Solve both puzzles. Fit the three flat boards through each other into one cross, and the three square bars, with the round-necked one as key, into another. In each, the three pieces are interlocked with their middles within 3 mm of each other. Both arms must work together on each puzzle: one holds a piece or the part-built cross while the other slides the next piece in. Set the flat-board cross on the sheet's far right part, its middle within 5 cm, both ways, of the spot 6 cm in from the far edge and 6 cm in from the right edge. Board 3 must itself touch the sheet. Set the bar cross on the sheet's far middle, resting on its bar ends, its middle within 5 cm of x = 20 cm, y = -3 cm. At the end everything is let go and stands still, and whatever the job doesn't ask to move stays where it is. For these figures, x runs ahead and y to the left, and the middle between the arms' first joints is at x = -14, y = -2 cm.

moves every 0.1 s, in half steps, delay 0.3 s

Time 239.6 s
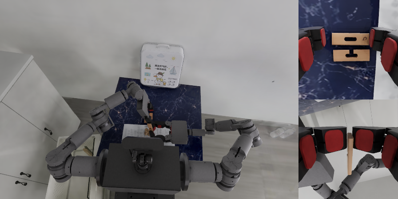C557 R502796371401509507491475404001e645727351 L510826417531595499491502400106e427723370

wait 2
L500504500
Le497514500
Le496514499
hold
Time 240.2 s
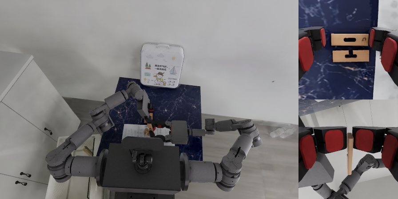C557 R502796371401509507491475404001e645727351 L510827417531595499491502400106e427724370

hold
hold
L500500500500500500460
L500500500501500498460
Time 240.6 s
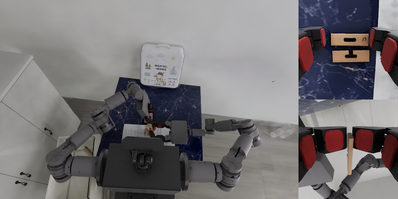C557 R502796371401509507491475404001e645727351 L510827417531595499491502400106e427725370

L500500500500500500460
L497502500500500500472
L499498502500498500461
hold
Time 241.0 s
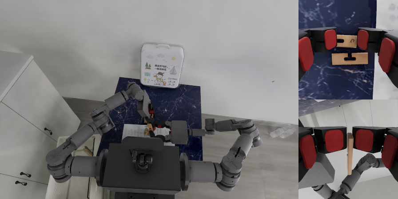C557 R502796371401509507491475404001e645727351 L512826417532595499489503401048e427726370

L500500500
L500500500
hold
hold
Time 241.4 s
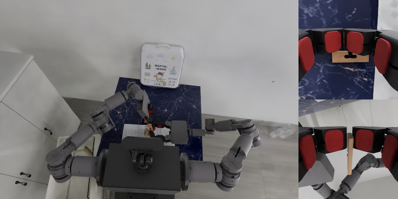C557 R502796371401509507491475404001e645727351 L511827417531595499490502400001e427726370

hold
L503486500
L506470499
L504478501
L502492501
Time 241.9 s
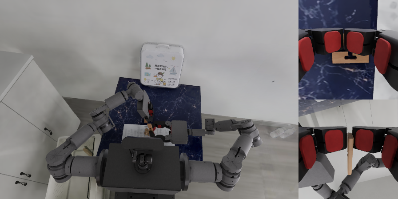C557 R502796371401509507491475404001e645727351 L511826417531595499490502401001e427725370

hold
hold
hold
L501500498500500500540
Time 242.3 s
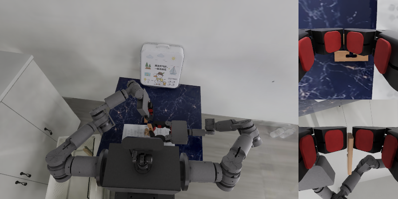C557 R502796371401509507491475404001e645727351 L511823418531595499491502400001e428723370

L501500498500500500540
L500500500500500500540
L500500500500500500540
L500500500500500500540
L500500500500500500536
